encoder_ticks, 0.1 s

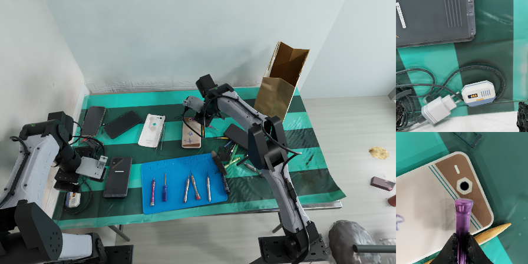R joints 26 144 129 -54 -9 -35, 503 -39 36, 25 28 -93, 87 -48 9, 9. L joints 9 81 69 -78 0 109, 225 350 137, -2 0 -100, -98 18 2, 93. Camera -109 5 864, 56 -3 -83, -6 -100 0
2340,3691,3515,1434,1951,1648,9,2156,2972,2831,1157,2051,3290,93

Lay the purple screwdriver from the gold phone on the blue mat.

2345,3670,3599,1345,1951,1633,0,2156,2972,2831,1157,2051,3290,94
